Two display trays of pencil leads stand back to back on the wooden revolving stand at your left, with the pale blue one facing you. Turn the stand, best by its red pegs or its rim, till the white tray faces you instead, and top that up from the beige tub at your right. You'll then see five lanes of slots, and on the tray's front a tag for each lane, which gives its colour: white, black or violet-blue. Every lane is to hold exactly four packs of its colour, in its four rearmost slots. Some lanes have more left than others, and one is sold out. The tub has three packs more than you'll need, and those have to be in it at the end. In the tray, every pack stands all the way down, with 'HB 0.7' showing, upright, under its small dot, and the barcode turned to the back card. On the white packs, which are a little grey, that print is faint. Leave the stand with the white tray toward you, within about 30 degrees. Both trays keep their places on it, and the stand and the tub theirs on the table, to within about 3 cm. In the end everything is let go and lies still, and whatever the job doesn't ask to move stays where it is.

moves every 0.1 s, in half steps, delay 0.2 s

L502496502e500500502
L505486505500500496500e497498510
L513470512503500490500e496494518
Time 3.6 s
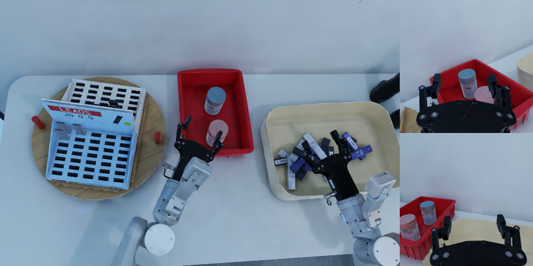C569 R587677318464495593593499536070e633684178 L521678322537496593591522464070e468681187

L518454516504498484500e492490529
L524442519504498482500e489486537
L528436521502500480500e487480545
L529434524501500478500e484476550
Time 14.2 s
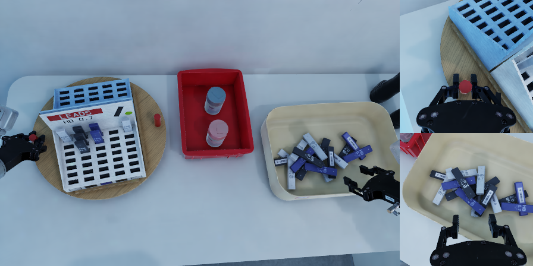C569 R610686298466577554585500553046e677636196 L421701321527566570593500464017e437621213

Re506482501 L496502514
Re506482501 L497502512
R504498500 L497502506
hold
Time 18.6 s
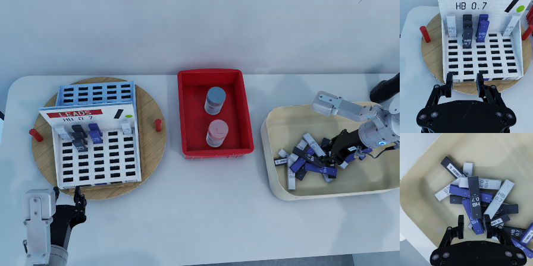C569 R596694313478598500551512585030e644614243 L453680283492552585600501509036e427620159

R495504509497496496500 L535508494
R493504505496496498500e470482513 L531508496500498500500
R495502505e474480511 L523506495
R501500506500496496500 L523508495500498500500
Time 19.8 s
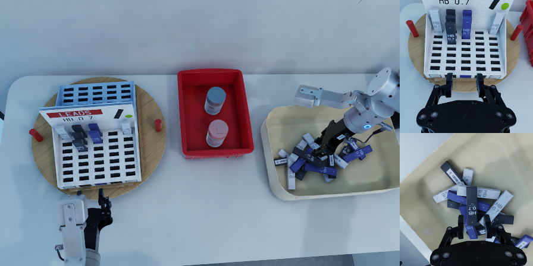C569 R593696317483598492545516588030e628612249 L461681283489551585599500513036e426618166

hold
hold
hold
hold
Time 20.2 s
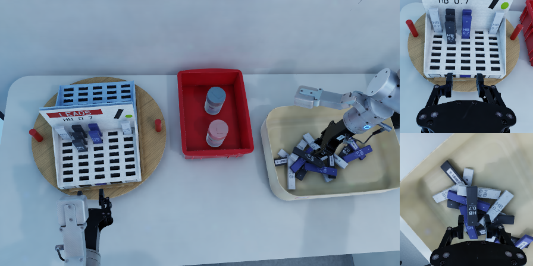C569 R593696317483598492544515588030e628611249 L461681282489551585599500513036e426618166

hold
hold
hold
R500506500
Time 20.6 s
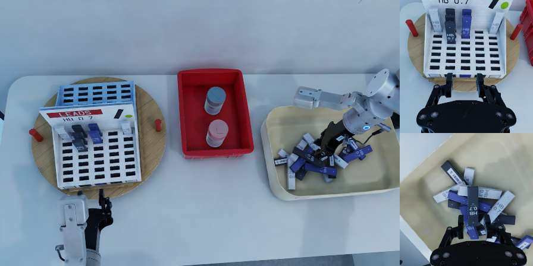C569 R593696317483598492544515588030e627611249 L461681282489551585599500513036e426618166

R498512500498500498500
R498514498
R498518498
R502518498498500498500
R500516498
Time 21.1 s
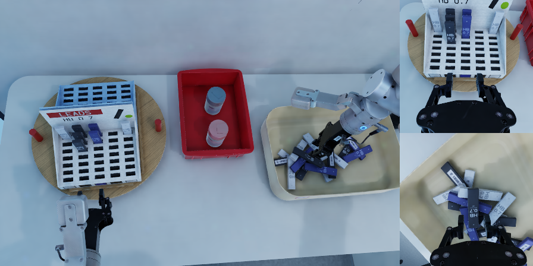C569 R593698317484598491545515588030e626612250 L461681282489551585599500513036e426618166

R500516496
R502518496498500498500e488498503
R500516496e486496502
R504512500
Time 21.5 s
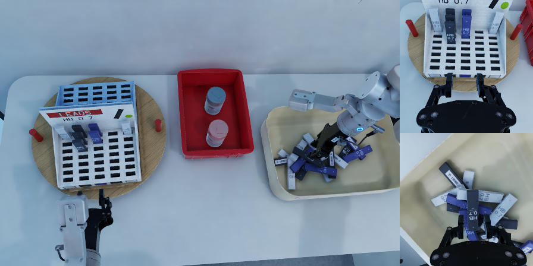C569 R592701316484598490545516588030e625613250 L461681282489551585599500513036e426618166

R502512502
R500514500500500498500
R500516498
R500516496
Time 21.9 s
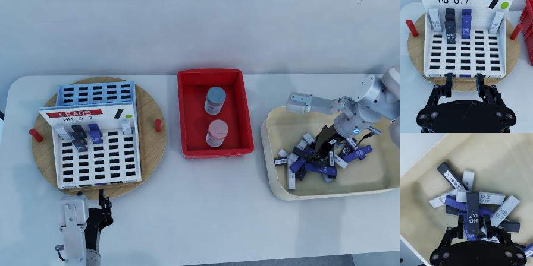C569 R593703316486599490545515588030e623613250 L461681282489551585599500513036e426618166

R502516496
R500516496
R498518496
R498516498
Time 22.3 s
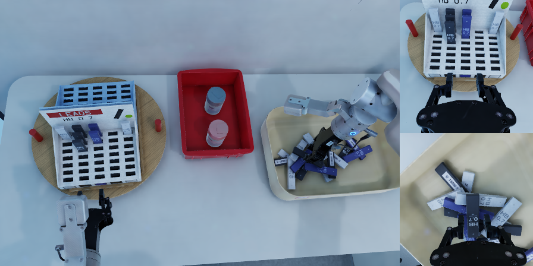C569 R593706316487599490545515588030e623615250 L461681282489551585599500513036e426618166

R498514498
R500514498
R500512498
R498506498
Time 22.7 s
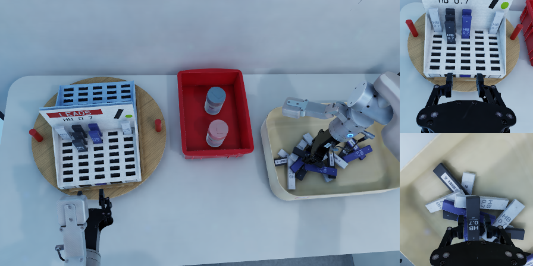C569 R592708316487599490545515588030e622616250 L461681282489551585599500513036e426618166

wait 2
R500506498
R498512498
R498510498
R500506498
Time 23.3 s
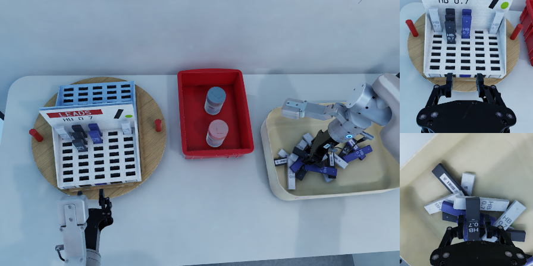C569 R592709315487599490545515588030e622617250 L461681282489551585599500513036e426618166

R500502500500500500480
R500502498500500500480
R500502498500500500487
R500500498500500502491
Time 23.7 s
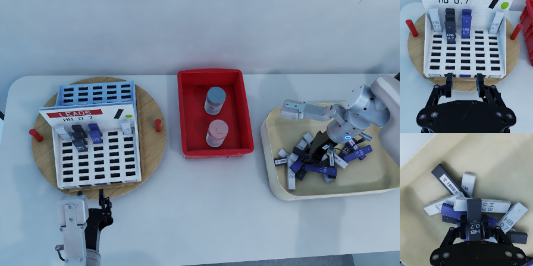C569 R592710315487599490545515588019e622617250 L461681282489551585599500513036e426618166

R502500500500500500491
R502500500500500500491
hold
hold
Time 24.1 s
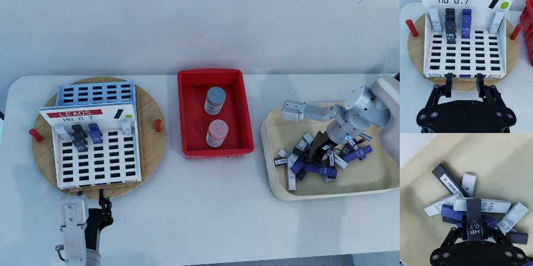C569 R592710315487599490545515588019e623616250 L461681282489551585599500513036e426618167

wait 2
R502476502 L530500500506500487500
R502450502 L560498501511500473500
R503452506 L555502499509500477500
R500446504501506506490 L555504499509500477500
R494436497498512514490 L566502502512500471500
R496446502501510512490 L553504498506502481500
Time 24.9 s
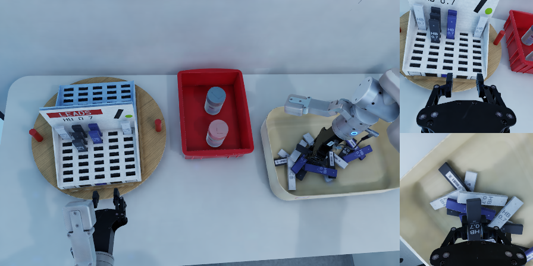C569 R592702315485598489546516587019e625612250 L471680283496545589597482514036e425617171

R490450501500514518490 L555504499508502481500
R481448494497520526490 L564500502513498473500
R481442494498524530490 L579504497512500469500e506522563
R477446491498524530490 L579506497510502469500e509534558
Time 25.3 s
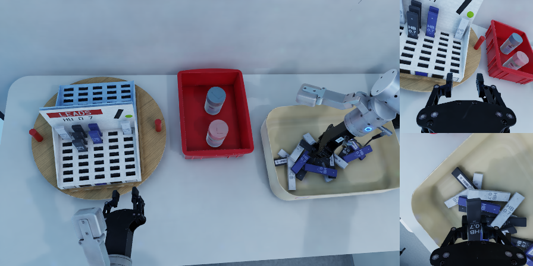C569 R589691314471595490552525582019e633608247 L482679284502537593592464512036e426617181

R471456486498524532490e558492473 L573512495510500469500
R467464486498524530490e556500471 L569512496509500473500
R468474482499524528490 L569504498511500473500
R458480477496522532490 L566502500511500473500
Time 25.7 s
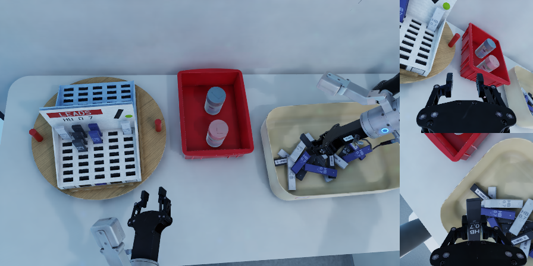C569 R583682312450586497559537571019e644608242 L497679283508527596582444509036e429622194

R457492473494522532490 L564504500509500475500
R457494473496522530490 L560504501509500475500e525562529
R459494473497520528490 L558502501511500473500e524570515
R461496475495520526490e534520470 L551508498512498471500
